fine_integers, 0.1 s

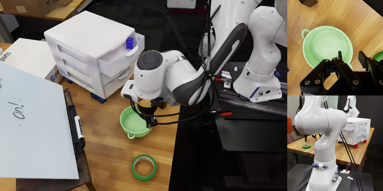R 508 238 111, 1 -11 -99, -39 92 -11, 43. Camera 516 707 789, 1 -67 -74, -100 -1 0
50798,23798,11133,6206,-30619,1745,4317

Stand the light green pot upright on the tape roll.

51969,25237,9962,5554,-30897,1840,4398
